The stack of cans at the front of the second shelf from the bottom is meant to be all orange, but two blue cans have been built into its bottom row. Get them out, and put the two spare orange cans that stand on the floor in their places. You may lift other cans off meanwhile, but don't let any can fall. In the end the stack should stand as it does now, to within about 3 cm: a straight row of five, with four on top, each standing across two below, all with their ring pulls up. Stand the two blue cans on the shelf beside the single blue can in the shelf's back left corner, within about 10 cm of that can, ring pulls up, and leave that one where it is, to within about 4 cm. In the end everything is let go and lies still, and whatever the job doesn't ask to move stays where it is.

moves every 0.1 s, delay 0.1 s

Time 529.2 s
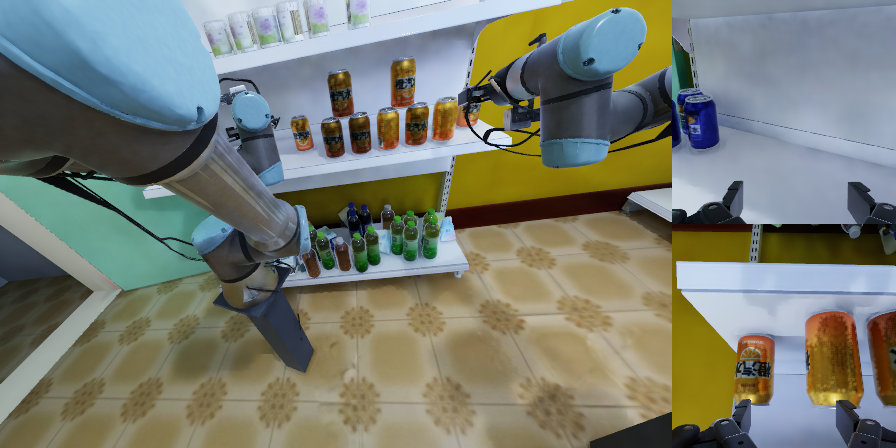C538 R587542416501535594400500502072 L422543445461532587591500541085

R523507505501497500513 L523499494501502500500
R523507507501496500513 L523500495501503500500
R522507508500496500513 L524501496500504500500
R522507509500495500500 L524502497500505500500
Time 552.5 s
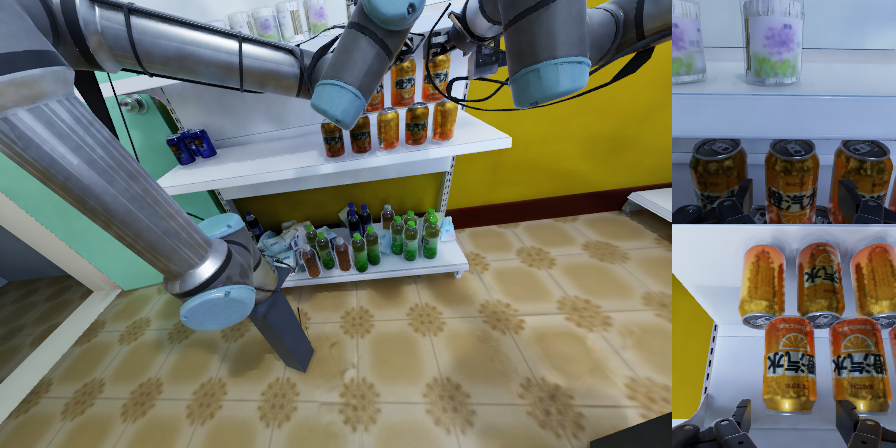C538 R563514413502534594400500503072 L520514415503531595600500497071

R500501498 L500498498
hold
hold
hold
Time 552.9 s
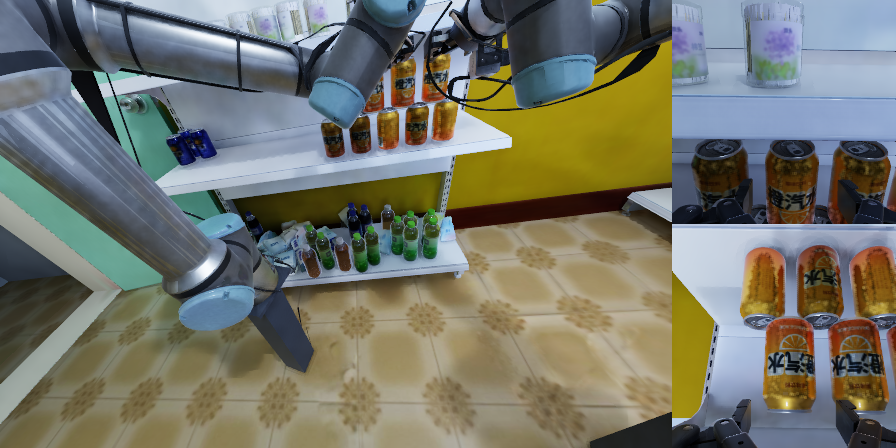C538 R563514412503534594400500503072 L520514415503531595600500497071

hold
hold
hold
hold
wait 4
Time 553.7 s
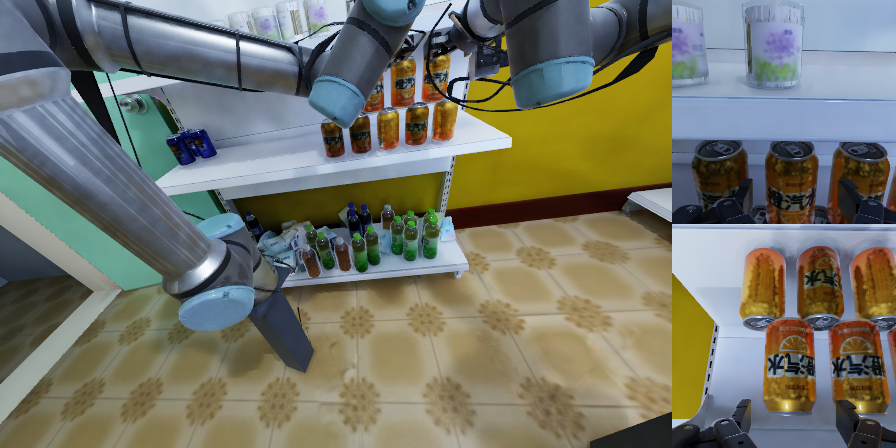C538 R563515412503534594400500503072 L520513415503531595600500497071

hold
hold
hold
hold
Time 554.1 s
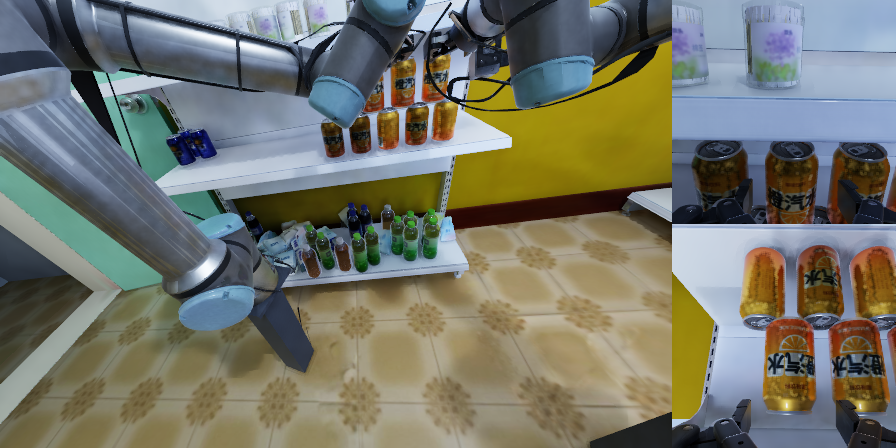C538 R563514412503534594400500503072 L520513415503531595600500497071

hold
hold
hold
hold
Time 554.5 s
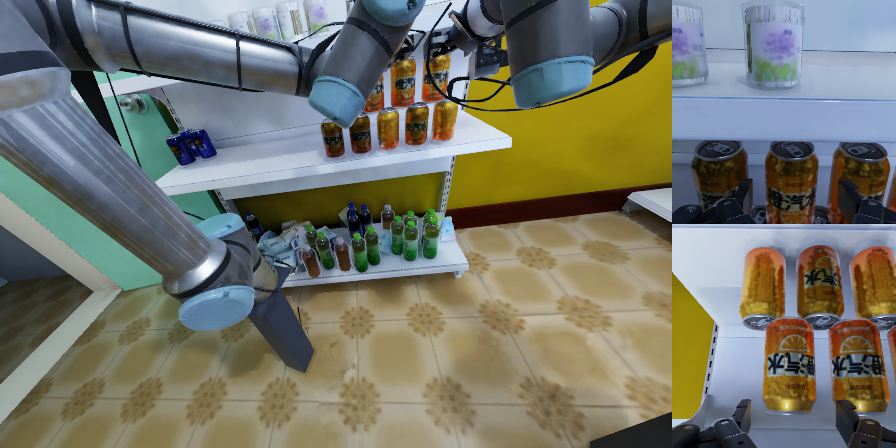C538 R563514412503534594400500503072 L520513415503531595600500497071

done
